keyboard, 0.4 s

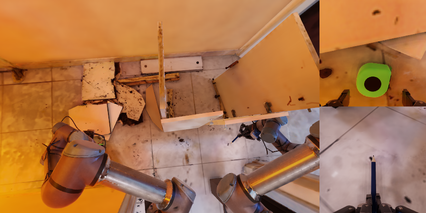R 622 1205 -25, -33 89 -31, -67 1 74, 8. L -363 1175 -118, 0 96 -28, 100 -1 -6, 87. Camera 1241, 5 99 14, 100 -5 0

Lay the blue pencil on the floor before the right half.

R> f4 x8 L> f4
